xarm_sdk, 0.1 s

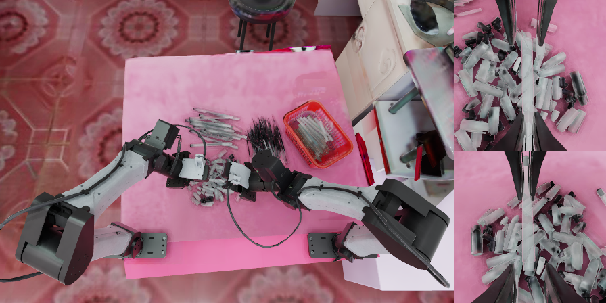R 181 32 59, 12 79 -60, 99 -14 1, 26. L 192 120 67, -9 -60 -79, -99 13 2, 9. Camera 0 40 862, 33 -1 -94, 0 -100 1
right.set_servo_cartesian([180.6, 32.4, 58.9, 179.2, -53.1, 82.4])
right.set_gripper_position(222)
left.set_servo_cartesian([192.0, 119.9, 66.7, 178.9, -37.3, -96.6])
left.set_gripper_position(74)

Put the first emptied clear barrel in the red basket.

right.set_servo_cartesian([181.1, 44.6, 61.9, 180.0, -53.7, 82.3])
left.set_servo_cartesian([191.9, 119.7, 66.9, 178.8, -37.4, -96.5])
left.set_gripper_position(0)
